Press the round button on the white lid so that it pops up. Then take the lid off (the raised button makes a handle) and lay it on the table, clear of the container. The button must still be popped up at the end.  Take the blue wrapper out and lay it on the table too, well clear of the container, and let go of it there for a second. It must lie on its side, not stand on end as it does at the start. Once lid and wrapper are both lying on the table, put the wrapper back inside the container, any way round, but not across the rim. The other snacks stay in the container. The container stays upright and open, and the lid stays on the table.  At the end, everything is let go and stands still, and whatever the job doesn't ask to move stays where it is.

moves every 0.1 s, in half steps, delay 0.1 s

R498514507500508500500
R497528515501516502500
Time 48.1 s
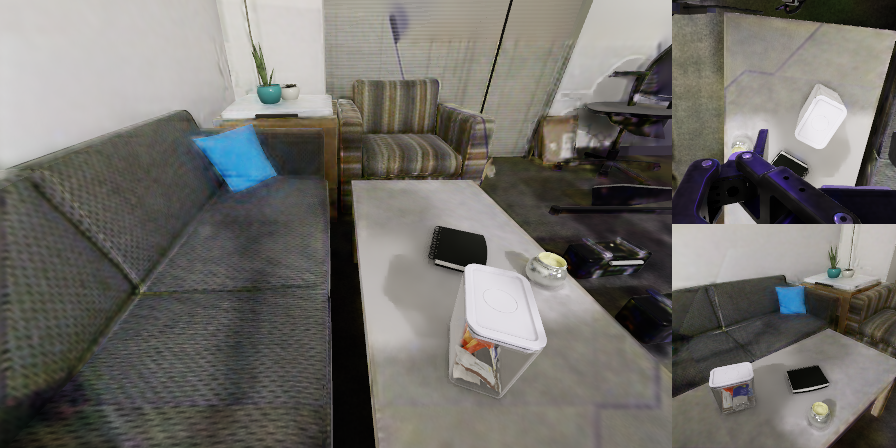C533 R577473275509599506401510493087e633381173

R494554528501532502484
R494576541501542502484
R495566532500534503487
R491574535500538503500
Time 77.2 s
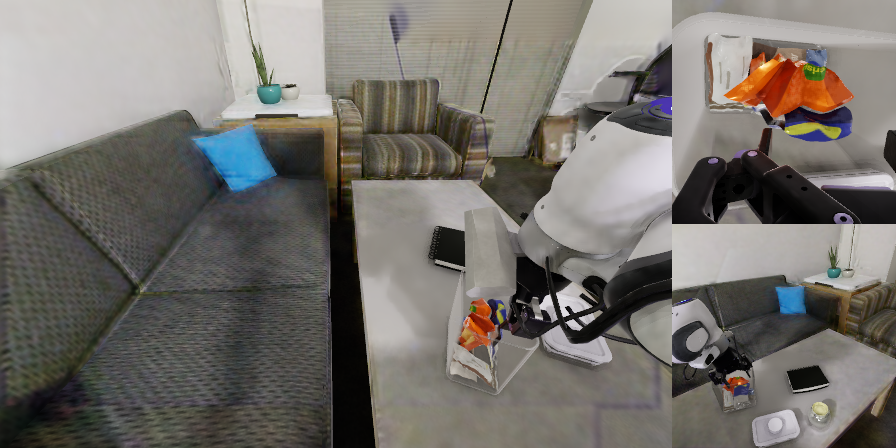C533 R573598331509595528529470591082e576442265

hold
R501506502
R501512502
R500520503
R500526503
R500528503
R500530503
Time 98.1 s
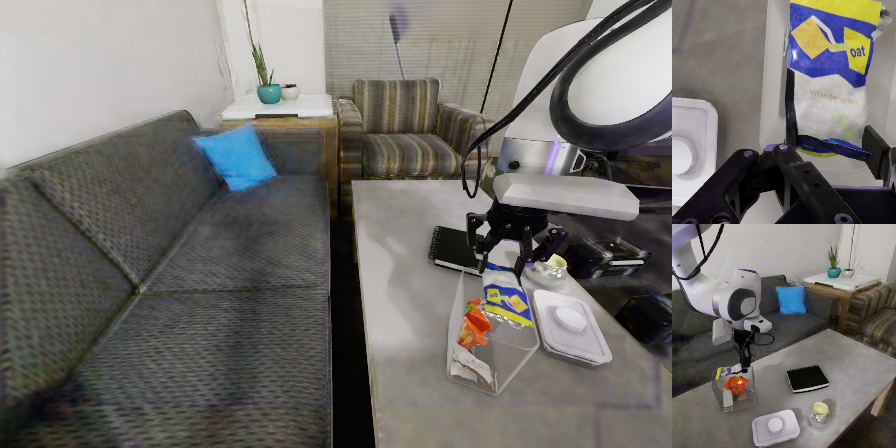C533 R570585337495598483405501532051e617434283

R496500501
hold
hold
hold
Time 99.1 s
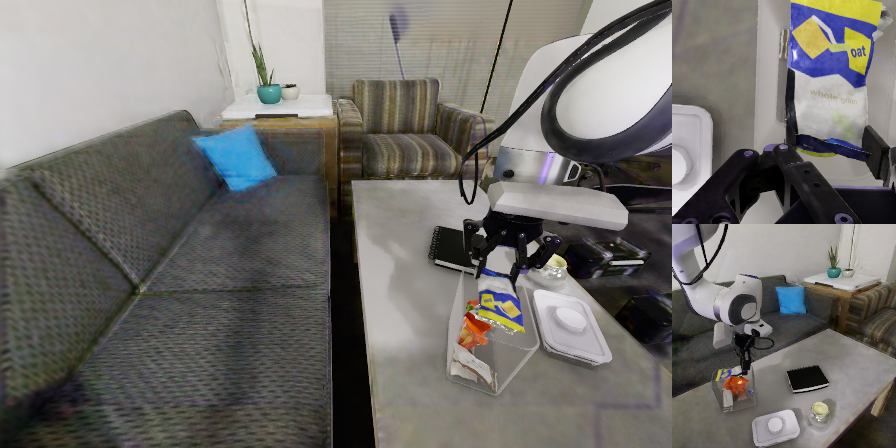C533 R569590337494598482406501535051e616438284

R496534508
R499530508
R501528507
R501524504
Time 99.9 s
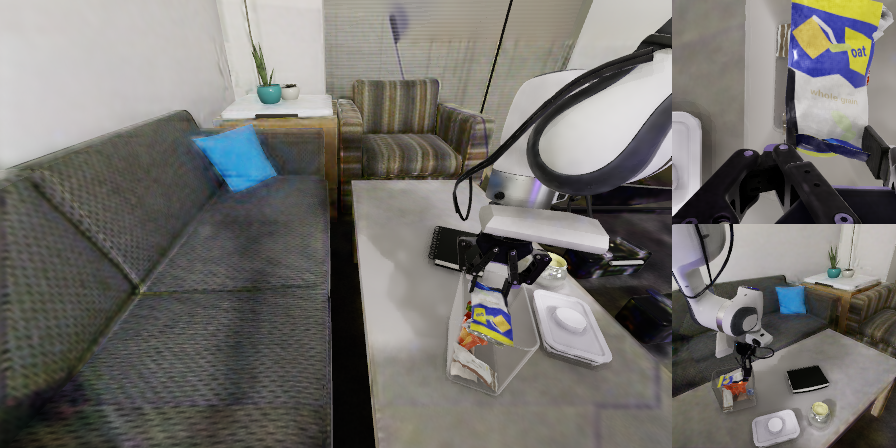C533 R569598337494598482407500535051e615445285

R502512503
R502508503
R502502503502496499514
R502500503502496499512
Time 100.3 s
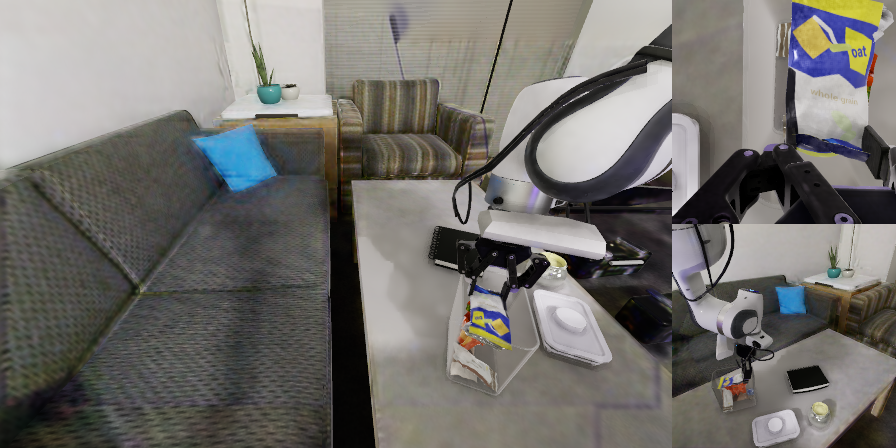C533 R569600337494598482407500536051e615447285

R502500503502496499512
R502502503502496499507
hold
hold
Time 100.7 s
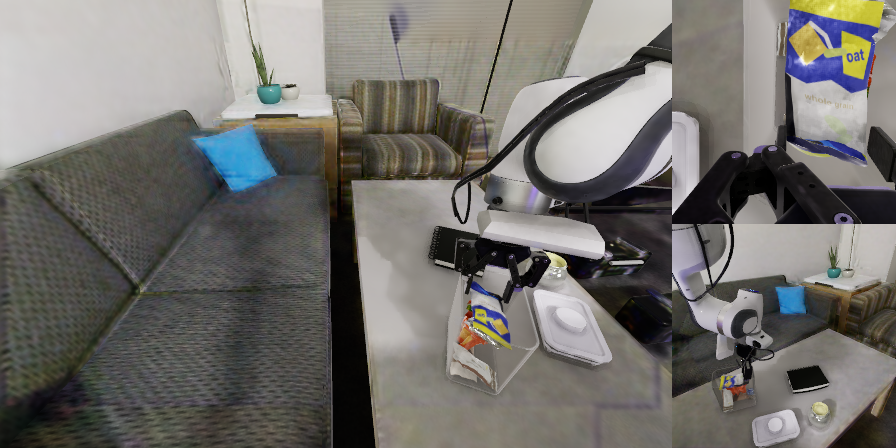C533 R569600337494598483406501535063e615447285

hold
hold
hold
hold
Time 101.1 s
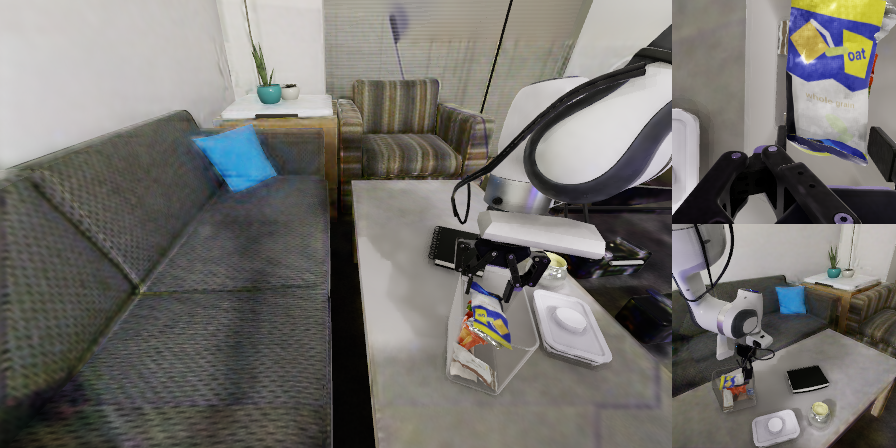C533 R569600337495598483406501534063e614447285

R500486497
R502472496
R502448493
R505426491
R505384486
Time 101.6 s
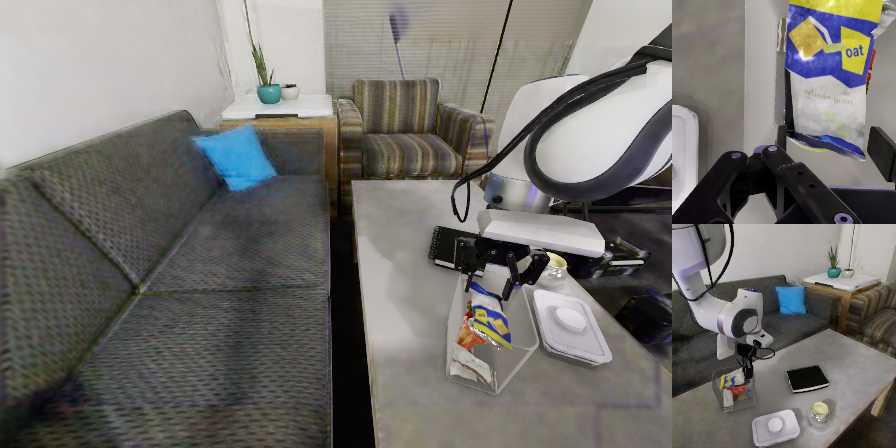C533 R569598339495599484406500534063e615444285

R505352481
R506346475496500501512
R510352467494502499512
R514378459492502499523
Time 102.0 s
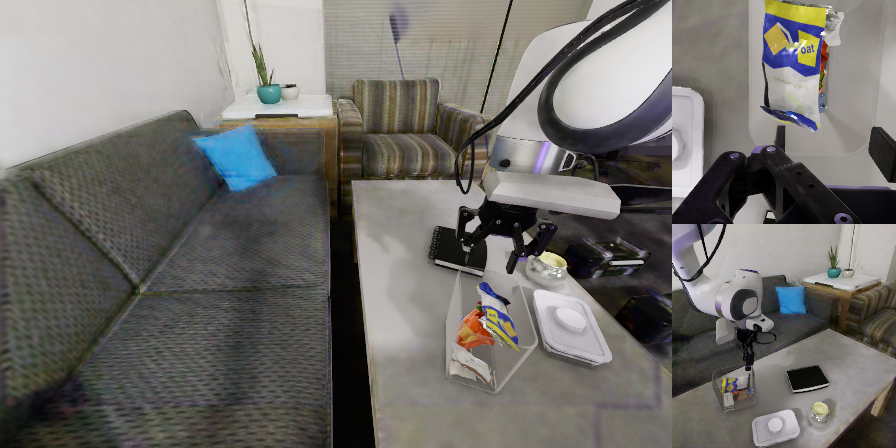C533 R568581342494599487405499532074e616433283

R514402456492504499513
R511434456492504499512
R508458458490506500500
R505472461490506500500
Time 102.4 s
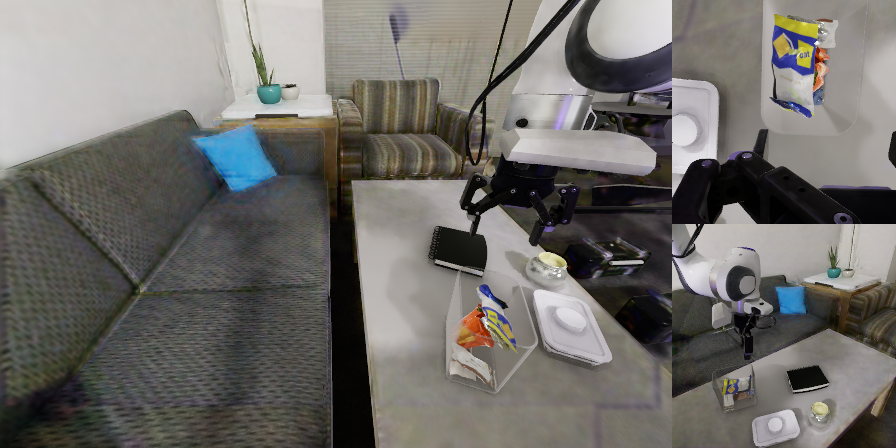C533 R569572341495599487405499531087e618425280

R503478465491506502500
R503478468491506502500
R501478469491506502500
R502478476493506501500
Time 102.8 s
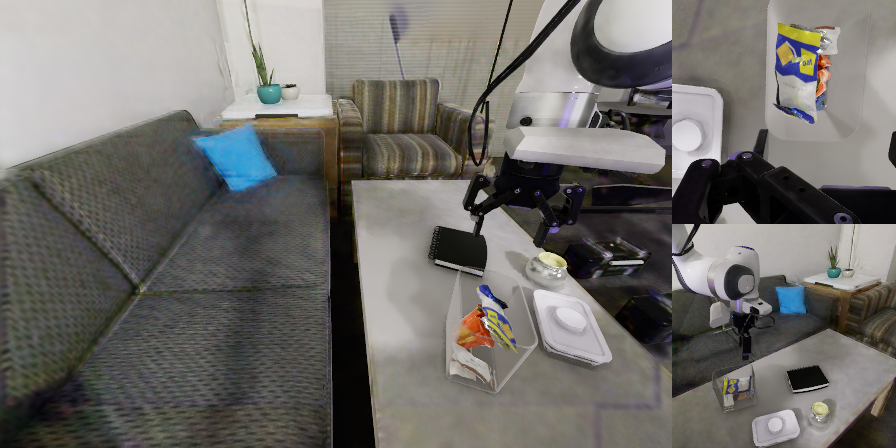C533 R569571339495599485405500532087e619423280

R502482483
R501488492
R500496497
hold
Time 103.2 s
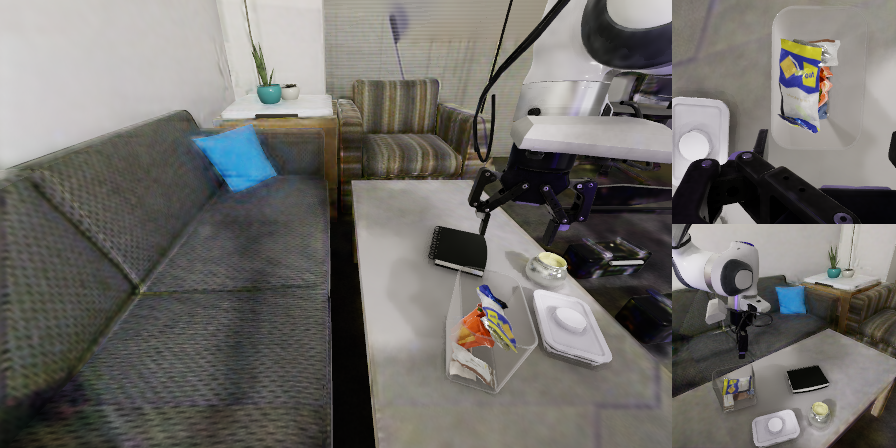C533 R570568337494598483406501534087e620421279

R498506501
R498506504
R498506504
R498506504
R498506504
R498506504
R498506504
R498506504
R498504504
R498504504
R498504507
R498502507
R498502507
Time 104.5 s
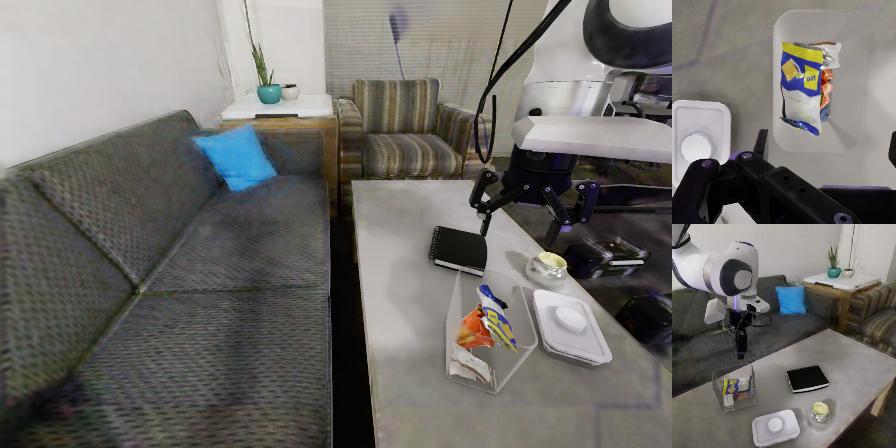C533 R570568336495598482406501534087e620420279

R499502506
hold
hold
hold
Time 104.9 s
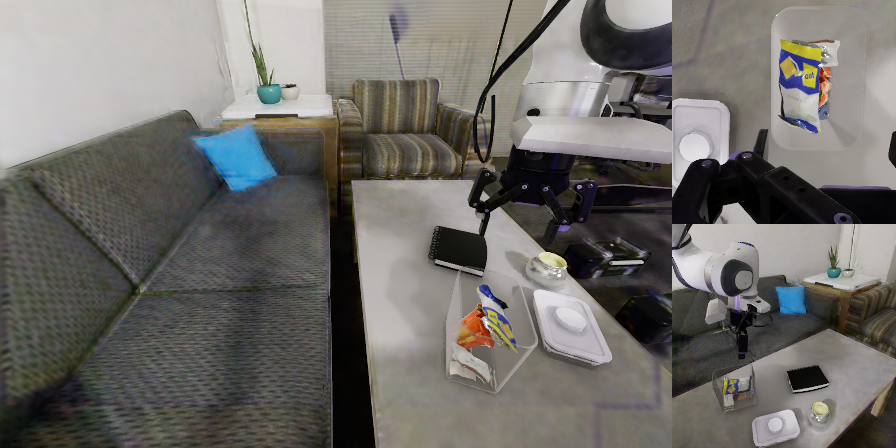C533 R570569337494598483406501534087e620421279

hold
hold
hold
hold
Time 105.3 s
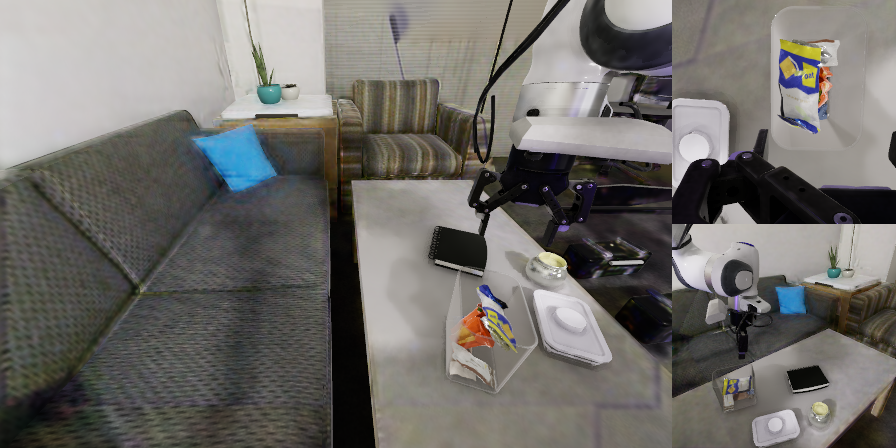C533 R569569337494598483406501535087e620421279

hold
hold
hold
hold
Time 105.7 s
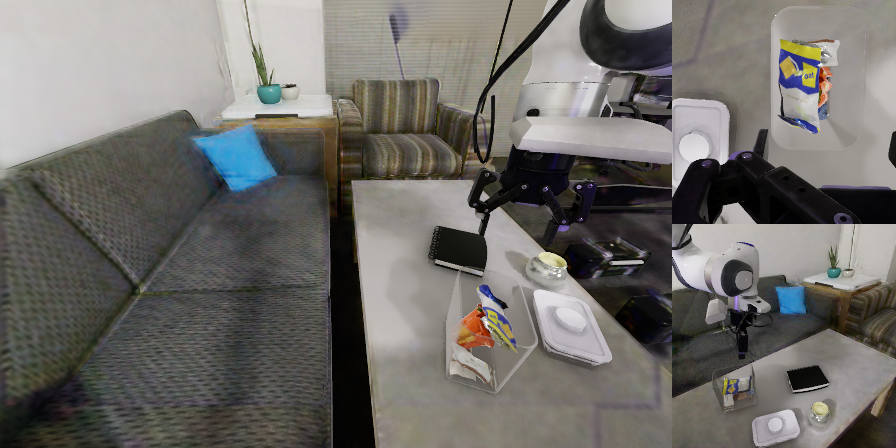C533 R569569337494598483406501535087e620421279

hold
hold
hold
hold
